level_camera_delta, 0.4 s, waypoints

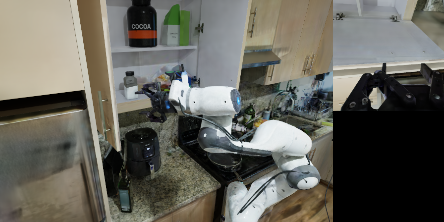R -101 237 656, -86 18 47, 16 98 -8, 74. Camera 1047, 0 38 92, 100 0 0

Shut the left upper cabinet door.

R423498471500520501439
